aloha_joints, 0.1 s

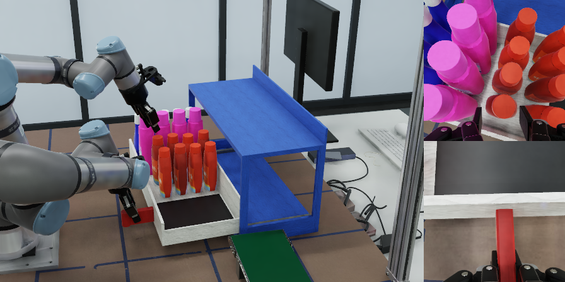R joints 150 -44 69 -127 -107 55, 358 355 67, 31 1 -95, 6 -100 0, 18. L joints -44 -75 -123 -50 79 23, 442 572 257, 38 15 -92, 36 -93 0, 46. Camera 269 -1102 1005, 19 88 -43, 98 -21 0
[-0.762, -1.305, -2.153, -0.868, 1.382, 0.400, 0.53, 2.620, -0.763, 1.213, -2.214, -1.860, 0.955, 0.20]

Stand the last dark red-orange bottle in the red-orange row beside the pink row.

[-0.659, -1.321, -1.868, -1.293, 1.340, 0.739, 0.98, 2.619, -0.768, 1.214, -2.216, -1.861, 0.954, 0.00]
